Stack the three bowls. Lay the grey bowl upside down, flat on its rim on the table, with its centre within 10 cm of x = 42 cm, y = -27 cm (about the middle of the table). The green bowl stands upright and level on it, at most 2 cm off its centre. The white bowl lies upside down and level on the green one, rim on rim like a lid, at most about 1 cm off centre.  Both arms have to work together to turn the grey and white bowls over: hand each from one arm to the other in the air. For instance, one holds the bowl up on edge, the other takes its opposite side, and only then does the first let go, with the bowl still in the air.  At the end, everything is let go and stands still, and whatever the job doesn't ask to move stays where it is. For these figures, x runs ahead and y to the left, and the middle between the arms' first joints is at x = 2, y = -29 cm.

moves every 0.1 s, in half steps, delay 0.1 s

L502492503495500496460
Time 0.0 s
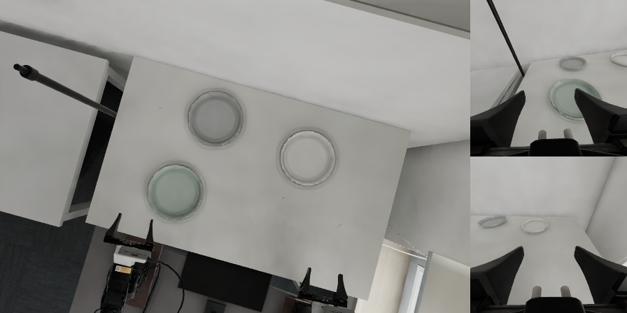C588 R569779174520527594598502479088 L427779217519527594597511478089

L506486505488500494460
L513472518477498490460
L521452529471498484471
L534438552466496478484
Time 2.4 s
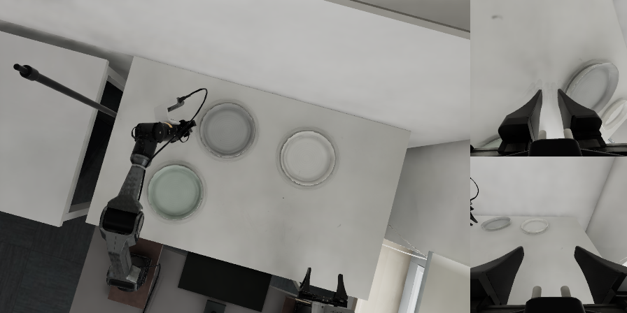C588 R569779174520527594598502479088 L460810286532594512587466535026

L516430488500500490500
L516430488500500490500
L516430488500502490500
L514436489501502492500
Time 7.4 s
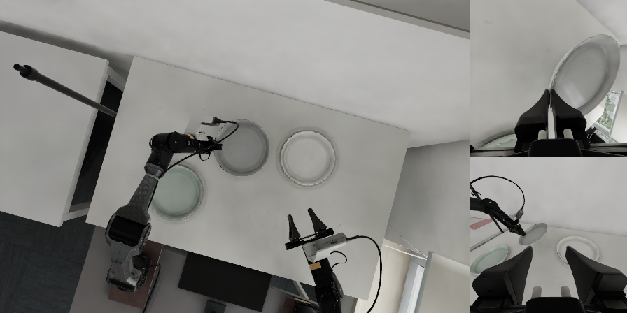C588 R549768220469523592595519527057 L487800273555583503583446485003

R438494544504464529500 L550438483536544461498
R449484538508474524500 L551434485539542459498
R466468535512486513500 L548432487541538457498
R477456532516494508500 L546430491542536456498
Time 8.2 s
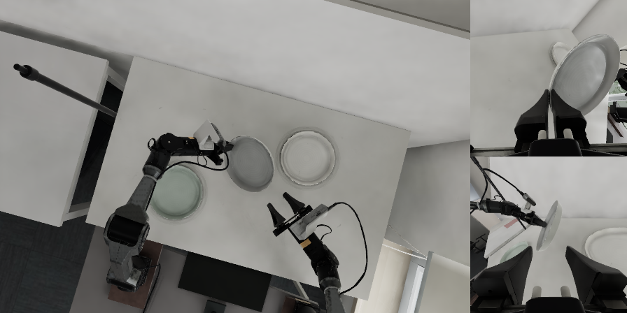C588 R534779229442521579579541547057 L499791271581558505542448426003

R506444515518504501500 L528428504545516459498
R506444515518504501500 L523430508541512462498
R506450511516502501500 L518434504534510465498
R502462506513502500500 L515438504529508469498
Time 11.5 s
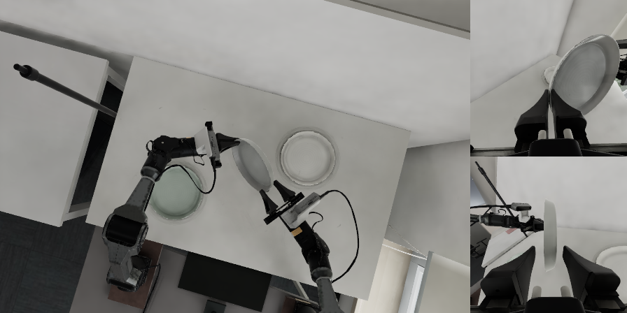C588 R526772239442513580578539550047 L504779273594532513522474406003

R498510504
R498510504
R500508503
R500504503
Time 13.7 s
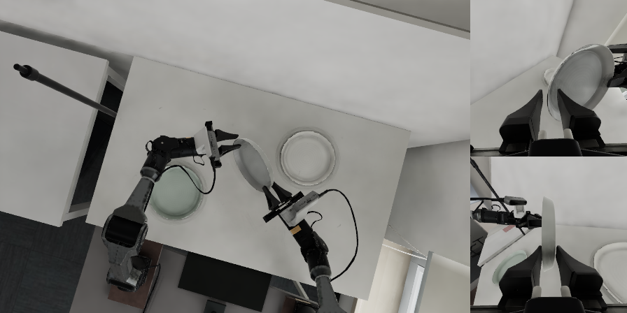C588 R527775240443517581579538547022 L503778273594531514522474406025

R499488498 L457498492
R496490498508500497490 L450504473502506513500
R493492498513500490490 L444512455505512524500
R489494496520500477490 L441524427507520540500
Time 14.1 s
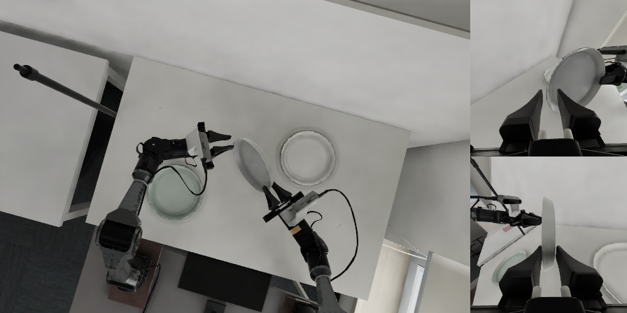C588 R526775240444517581580536548022 L497775271594532513522475406025

R487498492525500469490 L439536411510524550500
R484500489532500459490 L426550400513526560500
R484502489536500451490 L416560398515526566500
R484502489538500447490 L404566402514522569500
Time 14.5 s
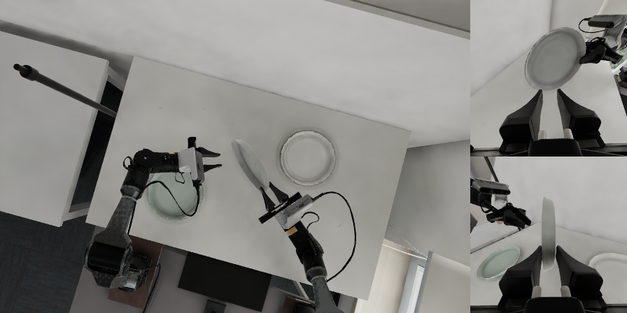C588 R524776239446516582584515552022 L488775256585553504512488402025

R484500489538500444490 L398572406515518571500
R486502488538500444490 L394576414520516570500
R486502488537500443490 L393578420524514569500
R486504488536500441490 L392578426529514566500
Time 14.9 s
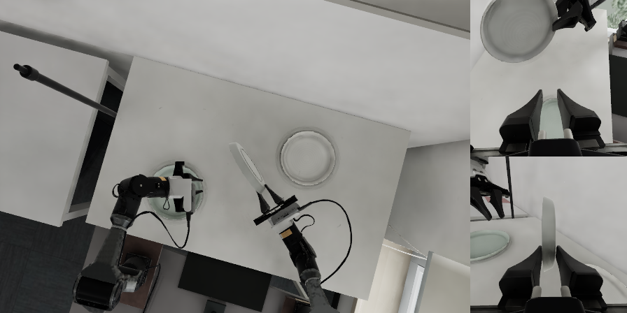C588 R522778238449517585583482553022 L475779239566575500502498400025

R484506489534500442490 L391578431533514565500
R484510489533500441490 L391580437540518560500
R484514489530500440490 L390582442544520559500
R484518489529500439490 L399576458547522553500
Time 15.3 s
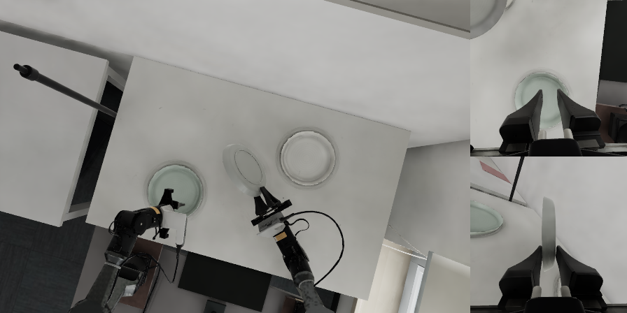C588 R519780236455518588568443546022 L457788219538592508486514402025

R486524488526500438490 L408570474547524547500
R486526488525498437490 L428558494543522538500
R486526488525498437490 L443548507540520530500
R485526486522496436490 L460534520532516523500
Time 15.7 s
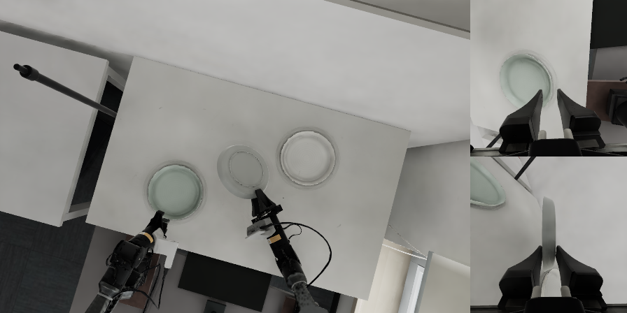C588 R517783234460520590546420538022 L445796208523595521471527408025

R485528486522496436490 L470526527526514518500
R488526487520494440490 L483518535521510514500
R488524487517494445490 L490514540517508512500
R490530487511494457490 L493512540516508511500
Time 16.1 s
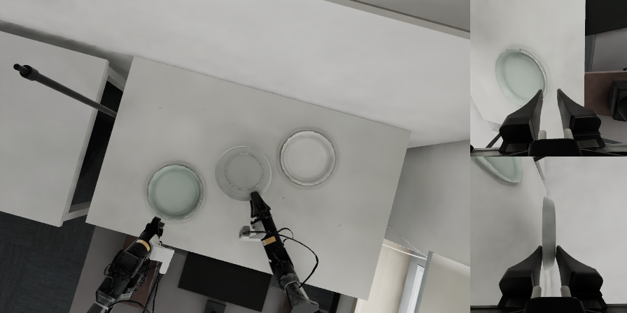C588 R516788232466523591509404528022 L440799205519594528465533413025

R492538489503494468490 L495512541513506510500
R494538492498496481490 L494512539513506510500
R494534492496496488490 L494512539513506510500
R492520493498496494490 L497508537512506509500
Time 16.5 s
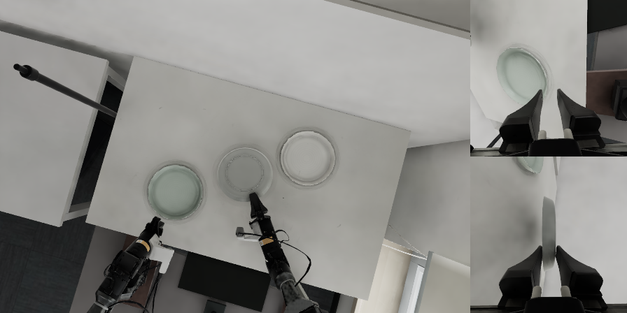C588 R516793231470527591493404527022 L440799206519594530464535413025

R492510493 L500506530509504506500
R492502496 L501502522507502502500
R492500496 L504500515
R492500496 L503500508
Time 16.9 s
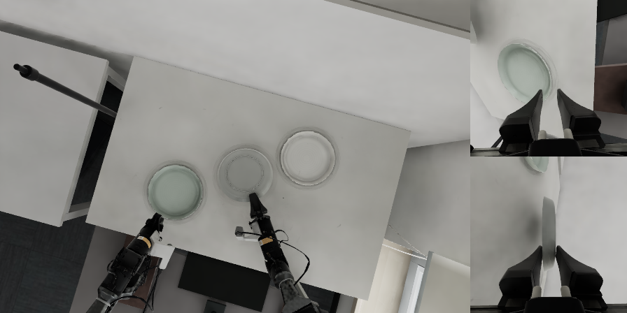C588 R516796231471529591491404528022 L439800209516593534461537416025

R492500496 L501500504
R492500496
R494500495
R495500496
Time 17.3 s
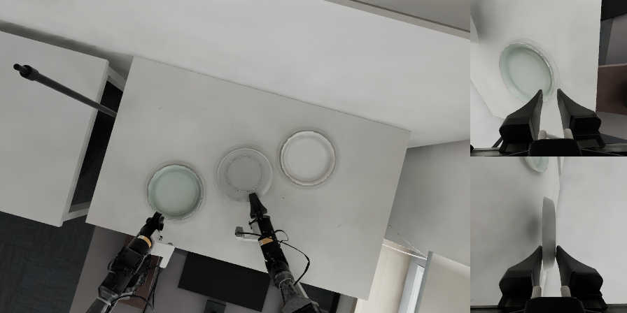C588 R515796231470529591491404528022 L440800210516593534461538416025

R496502498
hold
hold
hold
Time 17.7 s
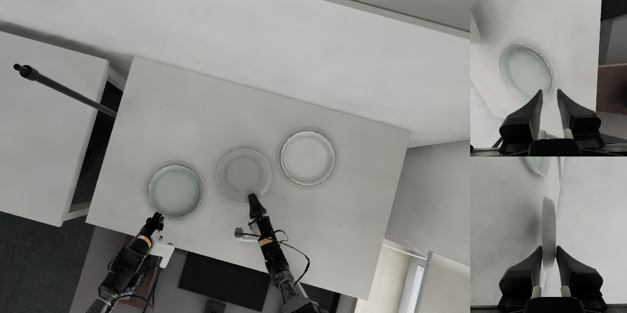C588 R515796230469529591490404527022 L440800210516593534461538416025

hold
R500504500
R502510499497500500490
R502514499
R502516499496500498490
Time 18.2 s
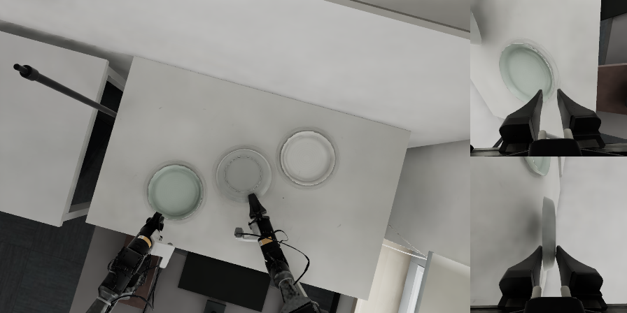C588 R515797230469529591490404527022 L440800210516593534461538416025

R503518498
R503516498496500498490
R503516498
R503516498494500499490
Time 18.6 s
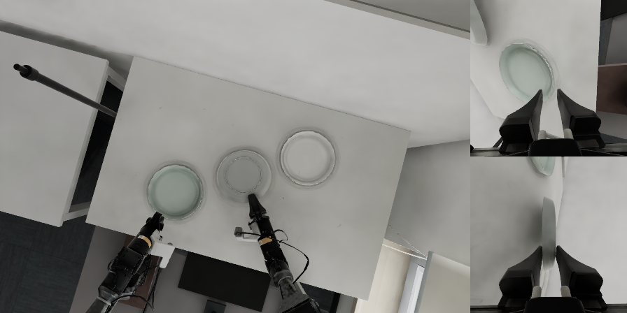C588 R515799230469531590489405529022 L440800210516593534461538416025

R503520498493500498490
R505524496493502498490
R505528496492502496490
R505532496489502496490
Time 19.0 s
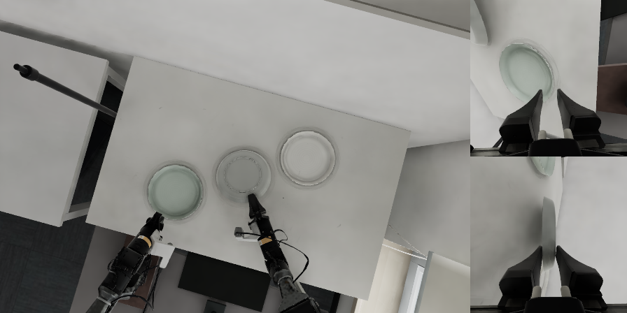C588 R515799230469531590489405529022 L440800210516593534461538416025

R506530495489502496490
R506530495489502496490
R506530495489502496490
R506528495489502496490
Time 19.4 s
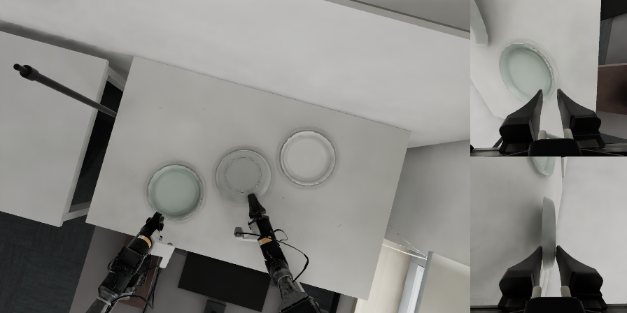C588 R515800230469530590489405528022 L440800210516593534461538416025

R500500500500500500490
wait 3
R500502500500500500540
R500502500500500500540
R500500500500500500540
R500498500500500500540
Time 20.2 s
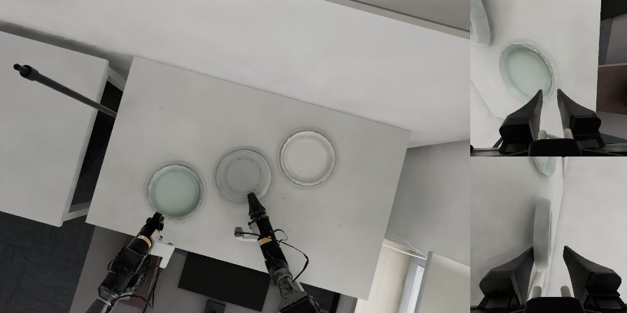C588 R515800230469530590489405528056 L440800210516593534461538416025

R500496500500500500525
R500496500500500500511
hold
hold
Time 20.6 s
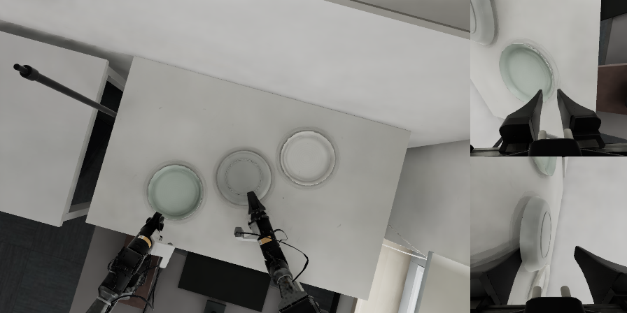C588 R515800230469530590489405528088 L440800210516593534461538416025

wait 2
R500500503497500500500
R500502503493500498500
R499504506489500496500
R497504510486500495500
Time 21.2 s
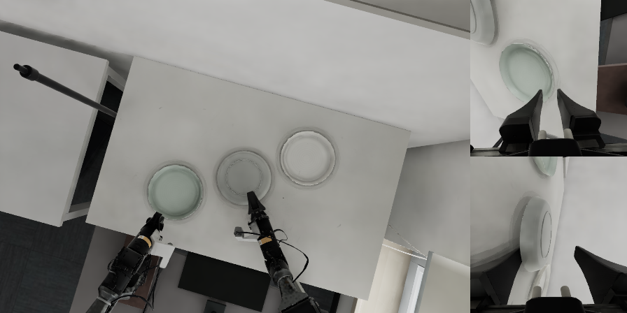C588 R515800230469533589489405531088 L440800210516593534461538416025

R498504511484500495500
R498504511482500493500
R506502501488502494500
R509500488494502495500
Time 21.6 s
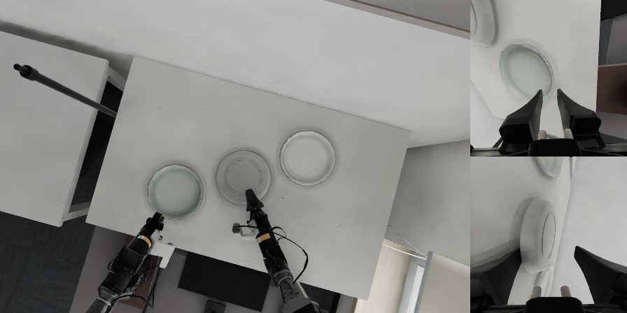C588 R513801231469541586486409539088 L440800210516593534461538416025

R513490478499502498500
R518486467502502499500
R518464464506502501500
R518442467512502503500
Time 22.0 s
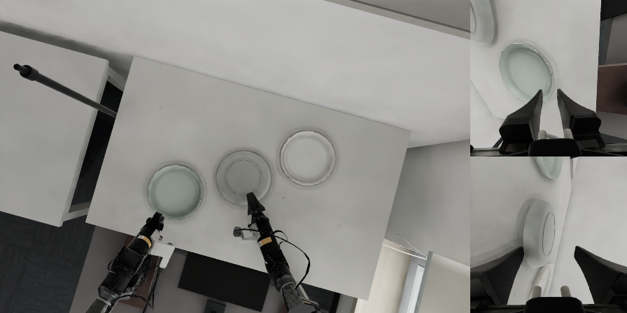C588 R515798227470542586486409539088 L440800210516593534461538416025

R541440495502508503500
R565452517490516500500
R592482536469524495500
R602502544458526494500
